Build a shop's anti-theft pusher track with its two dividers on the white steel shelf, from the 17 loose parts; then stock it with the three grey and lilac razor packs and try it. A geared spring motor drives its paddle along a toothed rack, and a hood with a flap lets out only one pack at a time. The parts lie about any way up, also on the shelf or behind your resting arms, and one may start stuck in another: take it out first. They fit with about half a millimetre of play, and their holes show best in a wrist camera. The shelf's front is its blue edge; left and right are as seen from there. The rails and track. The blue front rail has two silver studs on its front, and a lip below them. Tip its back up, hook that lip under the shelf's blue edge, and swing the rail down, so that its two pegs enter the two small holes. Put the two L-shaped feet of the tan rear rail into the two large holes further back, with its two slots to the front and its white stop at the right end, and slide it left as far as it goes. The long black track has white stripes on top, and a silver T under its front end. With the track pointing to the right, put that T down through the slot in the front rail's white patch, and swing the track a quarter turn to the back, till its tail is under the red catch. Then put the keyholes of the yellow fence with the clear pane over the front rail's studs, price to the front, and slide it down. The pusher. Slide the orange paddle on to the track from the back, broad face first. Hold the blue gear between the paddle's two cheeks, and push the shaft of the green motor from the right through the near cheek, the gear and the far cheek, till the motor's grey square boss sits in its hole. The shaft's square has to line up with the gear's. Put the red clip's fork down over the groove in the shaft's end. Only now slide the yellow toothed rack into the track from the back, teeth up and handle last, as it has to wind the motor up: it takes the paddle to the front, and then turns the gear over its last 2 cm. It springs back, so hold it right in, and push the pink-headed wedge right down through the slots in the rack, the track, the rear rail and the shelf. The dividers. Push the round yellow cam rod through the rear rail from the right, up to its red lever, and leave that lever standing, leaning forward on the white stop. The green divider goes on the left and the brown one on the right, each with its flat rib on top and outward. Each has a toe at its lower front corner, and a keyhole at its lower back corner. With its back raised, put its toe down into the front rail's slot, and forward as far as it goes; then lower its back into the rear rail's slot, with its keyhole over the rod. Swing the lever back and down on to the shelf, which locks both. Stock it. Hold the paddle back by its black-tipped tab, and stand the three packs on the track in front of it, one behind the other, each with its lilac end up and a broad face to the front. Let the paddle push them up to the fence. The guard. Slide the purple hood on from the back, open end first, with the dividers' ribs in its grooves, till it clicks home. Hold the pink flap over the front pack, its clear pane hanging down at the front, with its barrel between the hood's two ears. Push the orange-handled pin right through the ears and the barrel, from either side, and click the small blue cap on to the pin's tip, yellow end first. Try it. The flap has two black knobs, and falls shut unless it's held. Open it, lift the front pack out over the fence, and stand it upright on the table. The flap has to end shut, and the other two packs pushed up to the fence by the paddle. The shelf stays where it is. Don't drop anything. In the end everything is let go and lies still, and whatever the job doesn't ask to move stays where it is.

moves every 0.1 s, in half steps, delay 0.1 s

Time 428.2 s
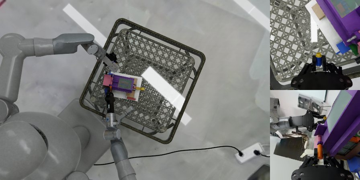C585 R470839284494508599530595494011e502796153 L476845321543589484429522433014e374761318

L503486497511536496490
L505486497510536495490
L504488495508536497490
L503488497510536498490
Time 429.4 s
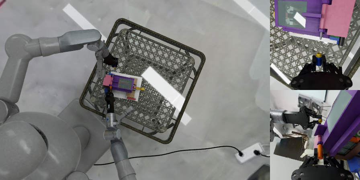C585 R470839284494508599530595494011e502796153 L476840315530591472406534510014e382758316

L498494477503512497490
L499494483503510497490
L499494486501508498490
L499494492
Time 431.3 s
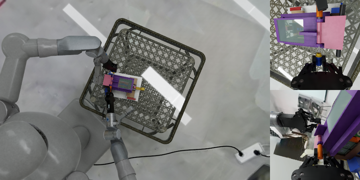C585 R470839284494508599530595494011e502796153 L475838308530592473408535519014e380756316

L498500493
L498500493
L498498493
L499498492
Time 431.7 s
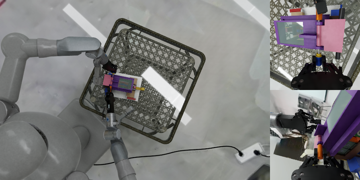C585 R470839284494508599530595494011e502796153 L474839306530592473408535519014e380755317

L499498492
L498500490
L498500487
L498500485
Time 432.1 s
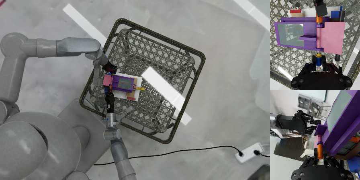C585 R470839284494508599530595494011e502796153 L474839305530592474408535518014e379755317

L499500486
L498498493
L500498497
L501500496
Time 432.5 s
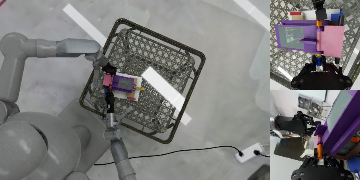C585 R470839284494508599530595494011e502796153 L474839304530592474408535518014e379755317

L501500496
L500500497
L500500497
L501500496
L501500496
L500500497
L500500497
L501500496
L501500496
L500500497
L500500497
L501500496
L501500496
L500500497
L500498497
L501500496
L501500496
L500500497
L500500497
L501500496
L501500496
L500500497
L500498494
L498500493
L499500492
L499500492
L499500492
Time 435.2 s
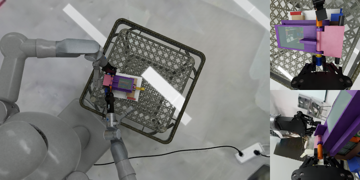C585 R470839284494508599530595494011e502796153 L474839304530592474408535518014e379755317

L499500492
L499500492
L499500492
L499500492
L499500492
L499500492
L499498492
L500500494
L500500497
L500500500
L502500504
hold
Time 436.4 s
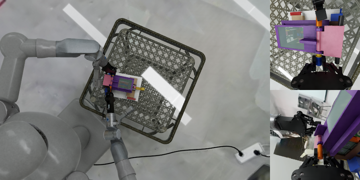C585 R470839284494508599530595494011e502796153 L474839304530592473408535519014e379755317

hold
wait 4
R501500498500502503490
R500500497502502507490
R500500497504500520490
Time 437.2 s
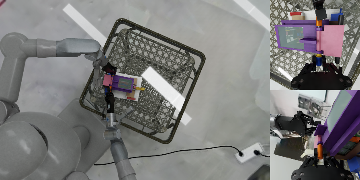C585 R470839284494508600529595494011e501796153 L474839304530592473408535519014e379755317

R501498498506500527490
R500498500506500529490
R500498500506500529490e478528483
R500500500505500525490e475530480
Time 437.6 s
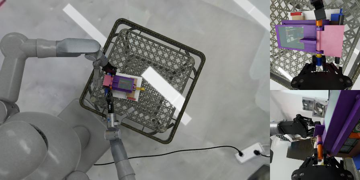C585 R470839284492502600509600498011e499799152 L474839304530592473408535519014e379755317

R500500500504502522490
R500500500502502513490
hold
R502500501e484516488
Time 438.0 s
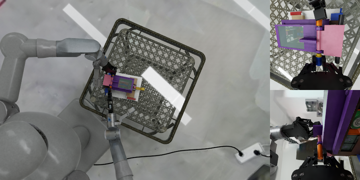C585 R470839284493500600500600500011e496803150 L474839304530592473408535519014e379755317

R500500503e481520489
hold
R502500501
hold
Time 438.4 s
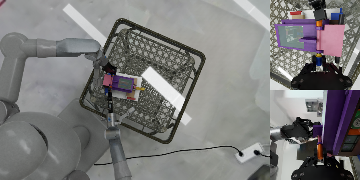C585 R470839284493500600499600500012e494805149 L474839304530592473408535519014e379755317

Re493506496
Re494506495
hold
hold
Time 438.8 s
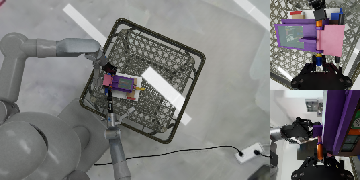C585 R470839285493500600499600500012e494805148 L474839304530592473408535518014e379755317

hold
L500500494
L500500494
L498500493
L499500492
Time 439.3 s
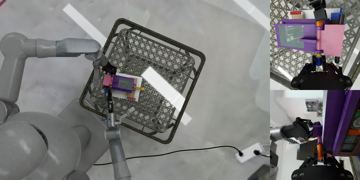C585 R470839285493500600499600500012e493805148 L474839304530592474408535518014e379755317

L499500489
L498500487
L499498486
L498500485
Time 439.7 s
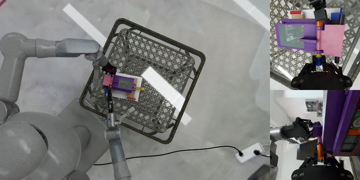C585 R470839284493500600499600500012e493806148 L474839304530592475408535518014e378755317

L498500485
L499500486
L499500486
L499500486
L499500486
L499500486
L499500486
L499500486
L499500489
L499500492
L501500496
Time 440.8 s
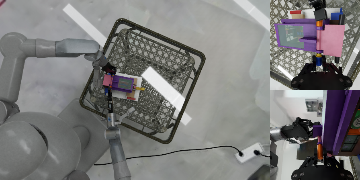C585 R470839284493500600499600500012e493806148 L474839304530592474408535518014e378755317

L501500498
L502500501
L502500504
L503500503
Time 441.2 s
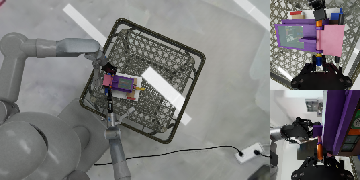C585 R470839285493500600499600500012e493806148 L474838304530592473408535519014e379755317

hold
hold
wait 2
L502500504
L502500507
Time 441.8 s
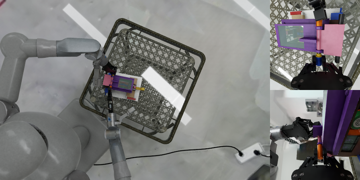C585 R470839285493500600500600500012e493806148 L474839304530592473408535519014e379755317

L500500506
L500500506
L500500506
L500500506
L500500506
L500500506
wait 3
L500500500
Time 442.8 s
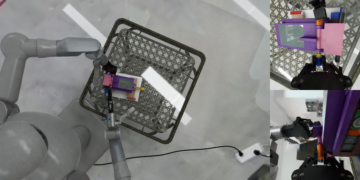C585 R470839285493500600500600500012e493806148 L474839305530592473408535519014e379755317

L500500494
L499500492
L498500490
L498500490
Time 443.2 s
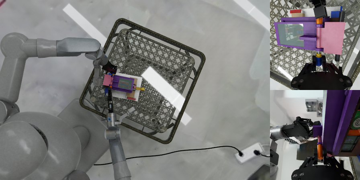C585 R470839285493500600499600500011e493806148 L474839305530592474408535518014e379755317

L498500490
L499500492
L499500492
L499500492
L499500492
L499500492
L499498492
L499498492
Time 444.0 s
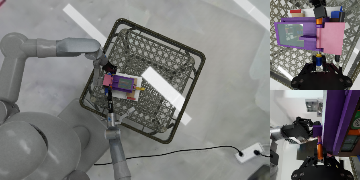C585 R470839285493500600499600500011e493806148 L474839305530592474408535518014e379755317

L498500496
hold
hold
R498500499500500500514 L500500500500502500514
R498500499500500500510 L500500500500502500509
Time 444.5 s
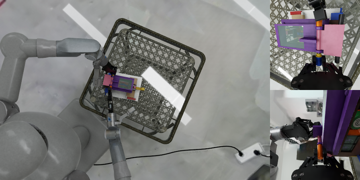C585 R470839285493500600499600500012e493806148 L474839304530592473408535519014e379755317

R498500499500500500507 L500500500500500500507
hold
R496502499
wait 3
R498500487 L496488505
R498500477 L493478508
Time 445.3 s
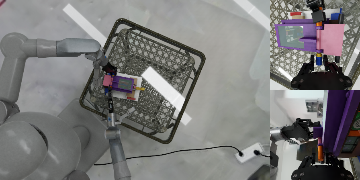C585 R470838284494500600500600500021e494805148 L474838304530592473408535519022e379755317

R501502453 L488456514
R501504435 L484440518
R495504454498502485500e487490457 L484452512490488496540
R486500483496506468500e486504477 L483472501480478493540
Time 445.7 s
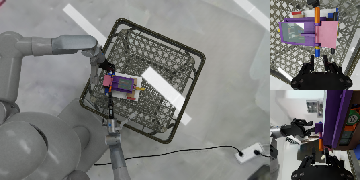C585 R471839275494500600505600500021e493802142 L471829306531591471408536515033e373752318

R484496497498508466500 L479494497475474492536
R479498503498508466500 L478504494473474492517
R479502506498508466500 L478510492473474492507
R478500507498506466500 L480510493473472492500
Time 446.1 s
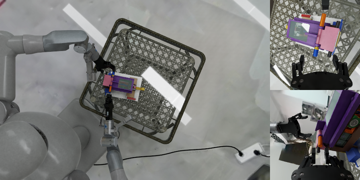C585 R468839275502503600531595497021e492803140 L467828305543582462410542490069e363755319

R481500507498506466500 L478510492473472492500
R482498508499508465500 L478512492473474492500
R481500510499508465500 L479514490473474492500
R479500508498506466500 L480514493473472492500
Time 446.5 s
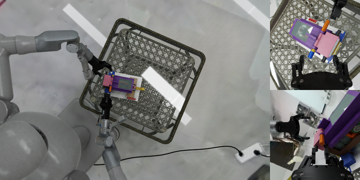C585 R466839276509503600554584492021e491806144 L464830303556571456417543464069e352760320

R479500508498506466500 L478514492471474493500
R482500508498508466500e484524515 L478516492471474493500
R484502510498508466500e481526515 L480516493474474493500
R485508508498508466500 L478516492474474493500
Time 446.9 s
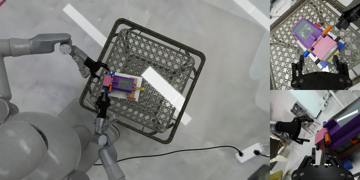C585 R463839277514502599571569488021e490809147 L461832302567559455427539444069e344764319

R482508508496508465500 L478516492473472492500
R479510508496508465500 L477520490471472493500
R485506505499504480500 L475522489473474495500
R493506502 L476520487473474495500
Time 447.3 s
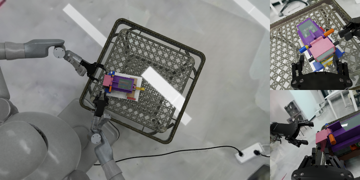C585 R460840279520499598585549483021e487813151 L457834300580545460445529422069e334769316

R498504499 L478518489471474493500e465526483
L478520489471474493500e468526482
L479520490474476493500
L481518489478480494500
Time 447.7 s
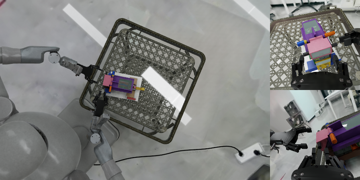C585 R460840279520499598585549483021e487813151 L454836299588534467460517410069e329772313

L484514491483484496500
L485514492484486497500
L487512494484484497500
L485514492484484497500
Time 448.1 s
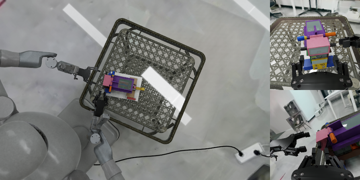C585 R460840279520500598586549482021e487813151 L451838298593527475472507404069e326774311

L488512492486490498500
L494508495493496499500
L497504497
hold
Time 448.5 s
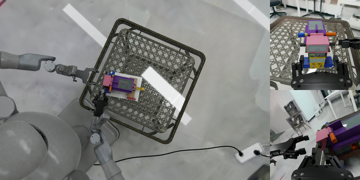C585 R460840279520500598586549482021e487813151 L450840297595524479478500402069e325775311

hold
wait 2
R501500514
R503502524
R508498528
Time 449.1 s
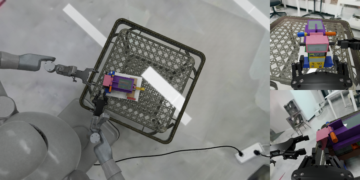C585 R460841280520500598586548482021e487814152 L449840297595524479478500402069e325775311

R507498517
R507496514
R507498514
R507496517
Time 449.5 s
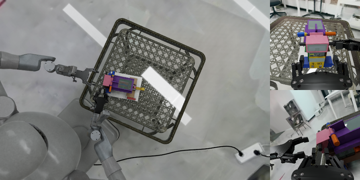C585 R460841284520500598586548483021e486815155 L449840297595524479478500402069e325775311

R505498515
R505496515
R505496515
R506496511502500501495
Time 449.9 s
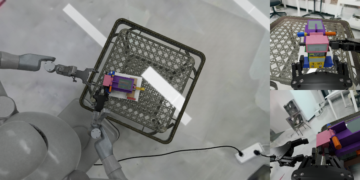C585 R461841286520500598586548482021e486815156 L449840297595524479478500402069e325775311

R506498505502500501495
R506498502500500500491
R504496501500500500492
R504496501500500500493
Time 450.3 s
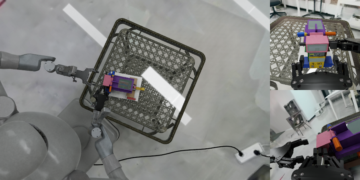C585 R461841287520500598586548483011e486815157 L449840297595524479478500402069e325775311

R504496501500500503495
R504496501500500503495
R503496500500500500495
R503498500500500500505
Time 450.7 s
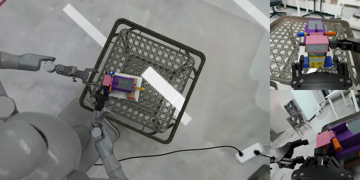C585 R461841287519500598586549483010e486815157 L449840297595524479478500402069e325775311

R503498500
R504498501
R504498501
R503498500
R503498500
R503498500
R503498500
R503498500
R503498500
R503498500
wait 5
R502494501504502514500
R499488502506502529500
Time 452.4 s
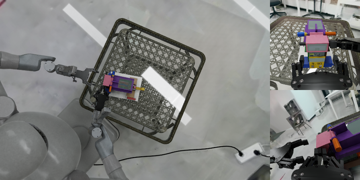C585 R461841287519500598585550483010e486815157 L449840297595524479478500402069e325775311

R499484502508500533500
R498486499508500533500
R500486497508500533500
R501486498508500533500
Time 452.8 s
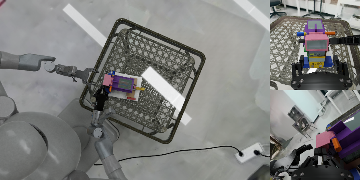C585 R461838287520500598570570486010e486815156 L449840297595524479478500402069e325775311

R501486498506500532500
R501488498506500532500
R503488500508500533500e480510483
R504488498508500533500e477512480
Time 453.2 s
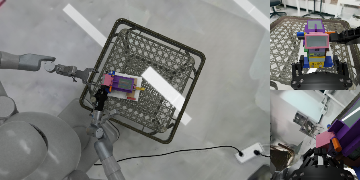C585 R462835287519500598549587491010e484816153 L449840297595524479478500402069e325775311

R504488498507502535500
R504488498507502535500
R504490498507500535500
R504490498508500533500
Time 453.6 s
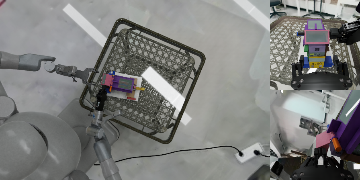C585 R463832287520500598525597495010e481818150 L449840297595524479478500402069e325775311

R505490497506500532500
R505492497505500534500
R507492498508500533500
R508492497508500533500
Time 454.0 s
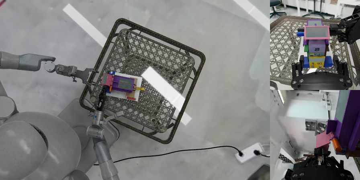C585 R465831287520500598504600499010e479819148 L449840297595524479478500402069e325775311

R508492497507500535500
R508494497507500535500e470512482
R508494497508500533500e465514483
R508496497508500533500
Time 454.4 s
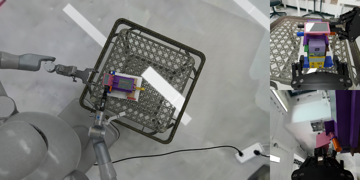C585 R467829286520500598479598504010e475820145 L449840297595524479478500402069e325775311

R504498498504500520500
R500500500502500507500
hold
hold
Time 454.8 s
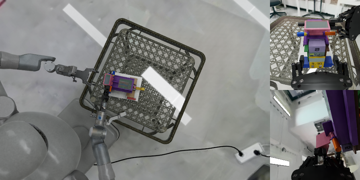C585 R468829286520500598468595507010e472821143 L449840297595524479478500402069e325775311

hold
hold
hold
hold
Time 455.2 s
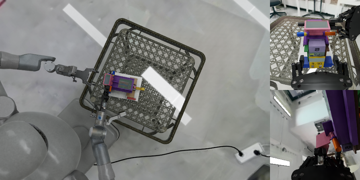C585 R468829286520500598468594507010e472821143 L449840297595524479478500402069e325775311

hold
hold
L507502498500500500493
L514504496500500500493
L515504495500500500495
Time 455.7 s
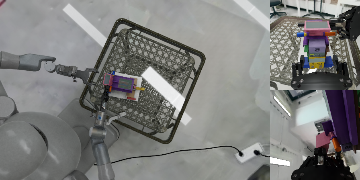C585 R468829286520500598468594507010e472821143 L450840297595524479478500402066e326775311

L514504496
L515504498
L515504498
L511502499
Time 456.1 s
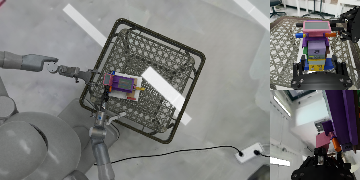C585 R468829286520500598468594507010e472821143 L453841296595524479478500402063e328777312

L506500500
hold
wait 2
L514500499499498502500
L525504498
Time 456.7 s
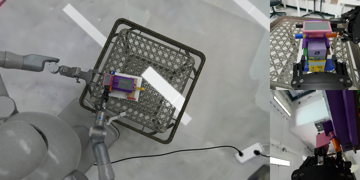C585 R468829286520500598468594507010e472821143 L455842296595525479479499402063e330777313

L528502495
L515502498
L511502499
L513502501
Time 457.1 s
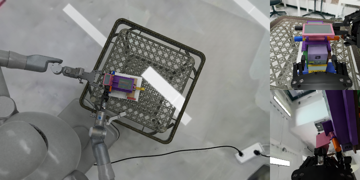C585 R468829286520500598468594507010e472821143 L459842295595524479479499402063e333779313

L515502498
L513502498
L513504498
L514504499
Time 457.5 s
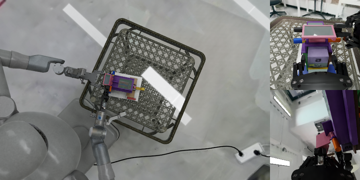C585 R468829286520500598468594507010e472821143 L461843294595524479479499402063e335780314

L510502498
L503500500500500500460
L500500500502500501460
L500500500502500501460
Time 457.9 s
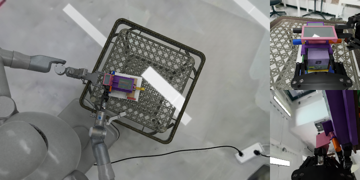C585 R468829286520500598468594507010e472821143 L463843294595524479479499402051e336780314

L500500503500500500460
L500500503500500500460
L499500502500500500460
hold
